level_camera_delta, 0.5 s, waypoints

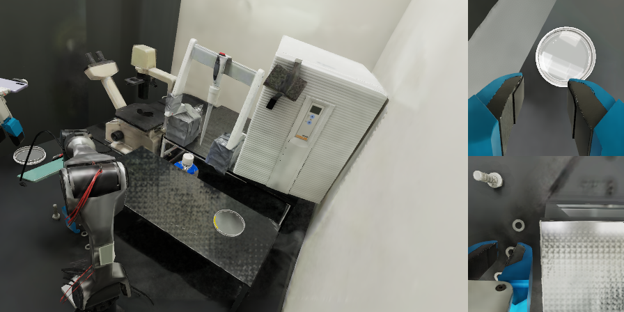R -284 750 562, -3 100 3, 50 -1 87, 26. L -636 685 813, -1 95 30, 100 1 -1, 44. Camera 782, 15 54 83, 96 -27 0

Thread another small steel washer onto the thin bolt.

R509505493497499497501 L500500500500500500499
